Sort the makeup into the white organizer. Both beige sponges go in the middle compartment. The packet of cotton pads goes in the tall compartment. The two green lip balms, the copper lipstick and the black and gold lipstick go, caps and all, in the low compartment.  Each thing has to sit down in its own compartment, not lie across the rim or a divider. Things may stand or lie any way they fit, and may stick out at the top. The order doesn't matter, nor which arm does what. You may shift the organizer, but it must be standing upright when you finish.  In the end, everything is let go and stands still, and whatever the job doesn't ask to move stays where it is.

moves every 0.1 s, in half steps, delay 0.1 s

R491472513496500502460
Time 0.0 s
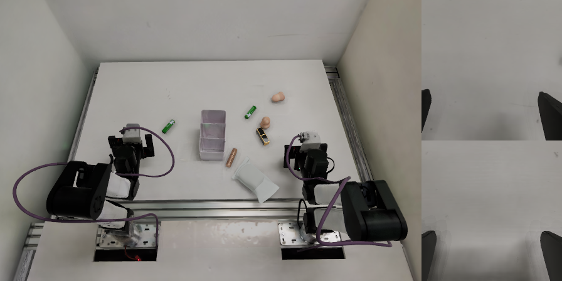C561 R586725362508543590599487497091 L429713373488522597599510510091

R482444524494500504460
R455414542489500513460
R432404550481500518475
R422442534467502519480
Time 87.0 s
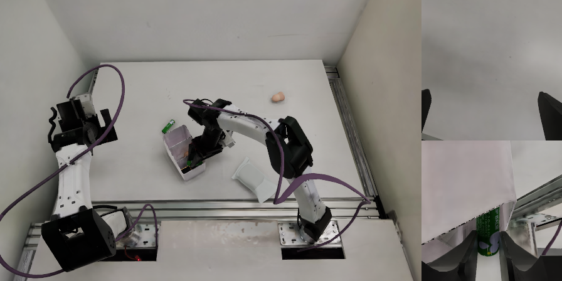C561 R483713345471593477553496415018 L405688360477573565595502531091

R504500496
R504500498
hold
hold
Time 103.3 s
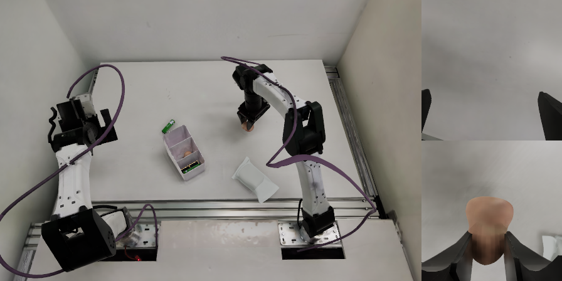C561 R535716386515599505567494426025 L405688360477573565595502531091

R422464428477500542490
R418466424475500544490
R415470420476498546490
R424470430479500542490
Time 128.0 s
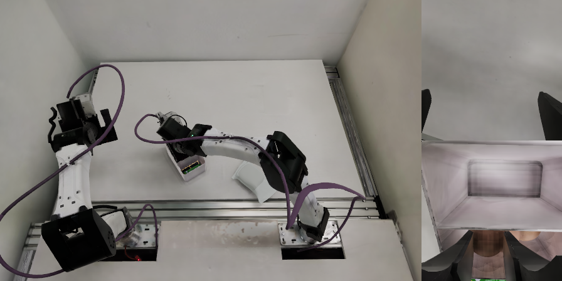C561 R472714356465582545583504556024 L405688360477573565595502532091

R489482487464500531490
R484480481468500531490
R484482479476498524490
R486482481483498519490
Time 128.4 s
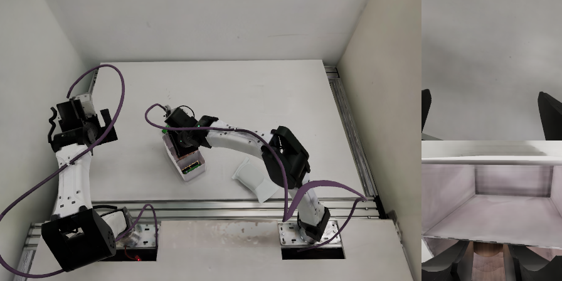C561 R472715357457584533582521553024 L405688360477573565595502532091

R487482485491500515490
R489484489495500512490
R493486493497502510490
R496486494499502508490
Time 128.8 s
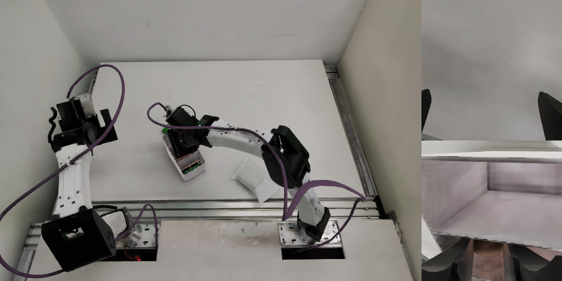C561 R470715355453584528581527552024 L405688360477573565595502532091

R498484496499502508490
R498484496501502508490
R498484498501502508490
R498482496500502506490
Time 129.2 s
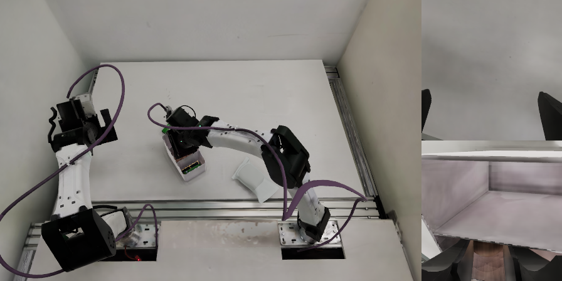C561 R470715355453584528581528552024 L405688360477573565595502532091

R496476498500502506490
R498476498
R498484500
R500494500
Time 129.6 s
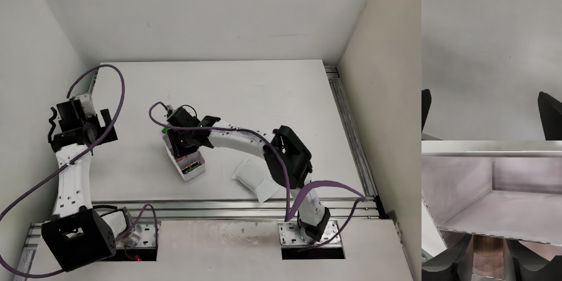C561 R470713355451582528580530551024 L405688360477573565595502532091

hold
R502508500
R502508500
R502506500
R502506500
R502506500
R502506500
R502506500
R502506500
R502506500
R502506500
R502506500
R502506500
R502506500
R502506500
R502510500
R500514500
R502514500500498498514
R502512502
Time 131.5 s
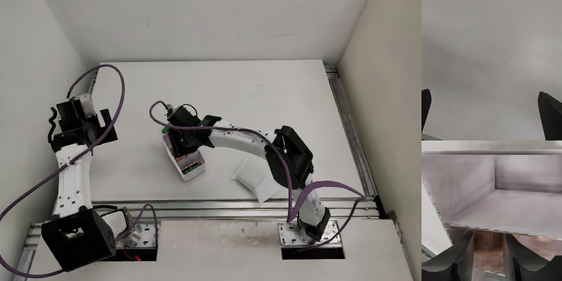C561 R470712355451582528580531551024 L405688360477573565595502532091

R506510506500500500514
R507510507
R504508506
R501500508
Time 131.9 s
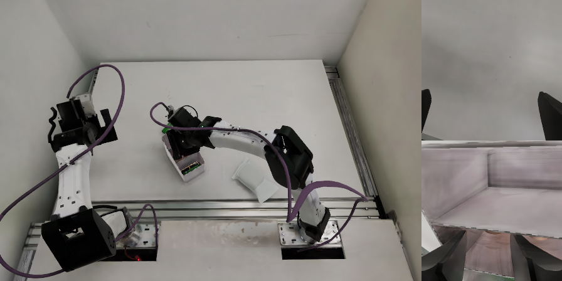C561 R471714354452583528581530551037 L405688360477573565595502532091

R498498506
R496498504
R496498504
R496496502
R496496502
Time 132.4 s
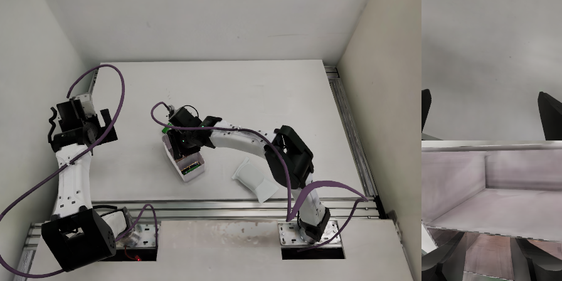C561 R471714355452583528581530550038 L405688360477573565595502532091

R498496502
hold
hold
hold
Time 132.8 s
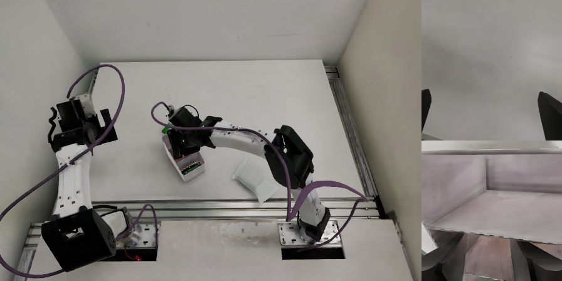C561 R471714355451582528580530551038 L405688360477573565595502532091

hold
hold
R500476500 L514512523500510500460
R500454500 L530526546498522500460
R500454500 L526526546498520500469
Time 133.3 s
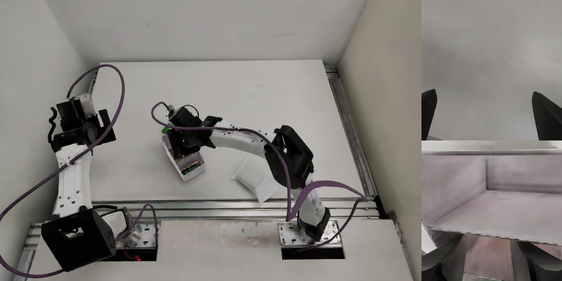C561 R471714355451583528580530551038 L405688360477573565595503531067

R498428500 L539532557498528498500
R500412500 L545530563500532500500
R504406498 L549528566500534500500
R512416499 L560532571500538500500
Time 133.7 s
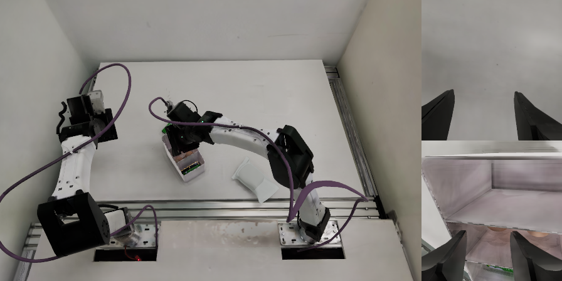C561 R470707356451582528580530551038 L410694367485576564598503520050

R522434496 L562528573502540500500
R528452494 L560518571506538500500
R546446496500504496500 L564514573508540499500
R562432499500504496500 L568512571508538497500
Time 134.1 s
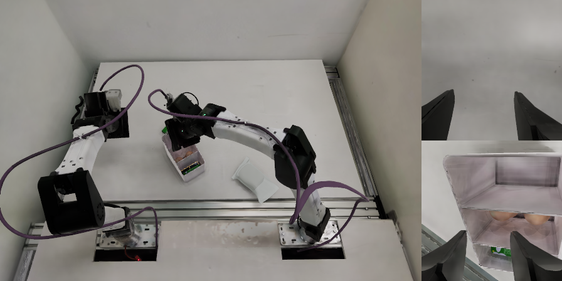C561 R472701356451583528581530551038 L419702374496579562600502503050

R574422500502506498500 L570514571508538497500
R588426497502506496500 L574518566506540498500
R596442490500508494500 L575518560506540498500
R599458484497506490500 L579518558506540498500
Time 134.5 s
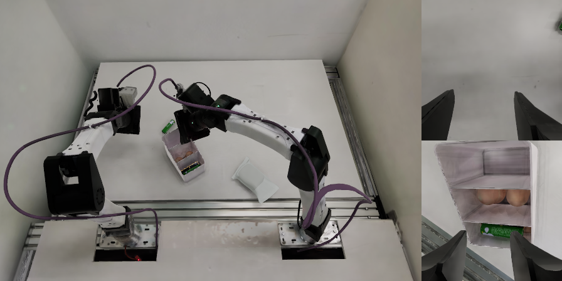C561 R481690358451582531582530549038 L428707382507579560599501487050

R573478484497504490500 L560506545508530497500
R573480482497504490500 L564508543508530497500
R577482480497504490500 L567512541508532497500
R594478476497506490500 L580518546506536498500
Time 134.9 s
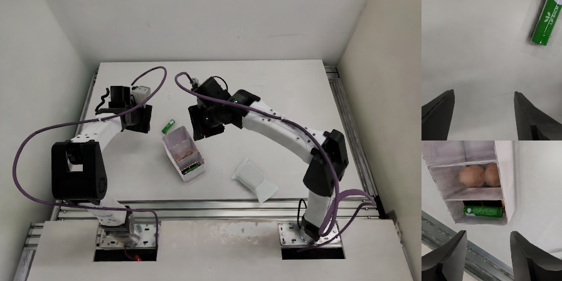C561 R492685357454583533584528546038 L436711387516580559596501473050

R575478482497506492500 L567514537506530496500
R575476480500506494500 L561514529506528496500
R576482476498506494500 L556514526506526496500
R592492469495506490500 L565520529506530496500
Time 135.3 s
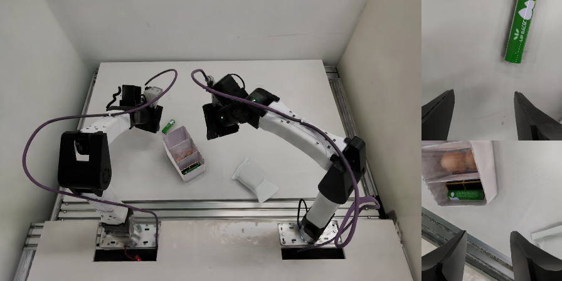C561 R503681356457583535586527543038 L444715390523580556592500462050

R572492474495504490500 L556516524504526496500
R572488472497506492500 L542512519504522496500
R574494466497504492500 L527504516506518496500
R589504457495506488500 L524506518508516495500
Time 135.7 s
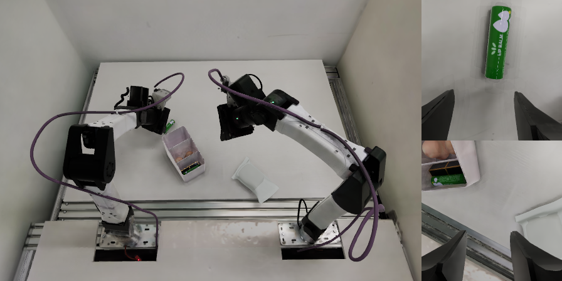C561 R514679353459584537588525540038 L450720391529580552588499453050

R572500466495504490500 L521504516506514496500
R570500468495506492500 L519502513504512496500
R569510464495506490500 L517500509504510496500
R579520458493506489500 L515496509504508498500
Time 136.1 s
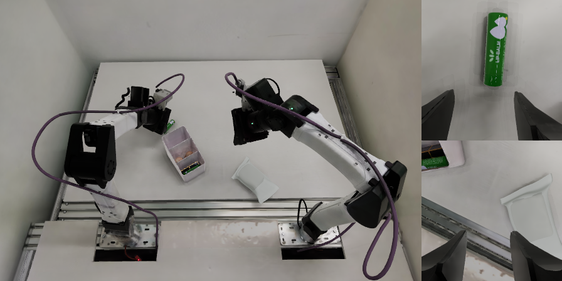C561 R524677348461584538589524538038 L451721392531579552587499450050

R567514461493506491500 L515496509504506498500
R556514467495504492500 L515496507502506498500
R544520470495502492500 L515498507502506498500
R540528473493502491500 L512498505502506498500
